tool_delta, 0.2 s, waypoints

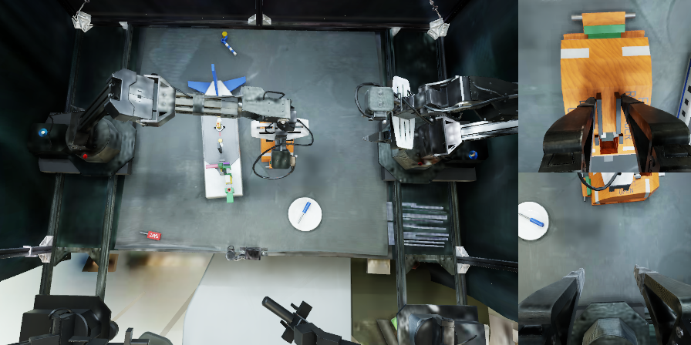R 252 707 238, -48 88 1, 3 0 100, 51. L 55 893 270, -1 100 0, -100 -1 -2, 24. Camera 963, 0 98 18, 100 0 0

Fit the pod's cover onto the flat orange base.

R500500500500500500500 L502500503500505499476
